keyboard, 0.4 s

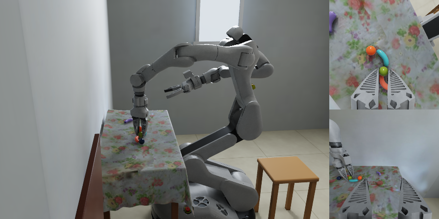R 15 639 2056, -93 36 -10, -11 -1 99, 119. L -141 789 1747, 0 100 1, 91 0 -41, 31. Camera 811, 0 34 94, 100 0 0

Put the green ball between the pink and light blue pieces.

R> a42 f9 s5 i2 q2 l5 x60 L> z17
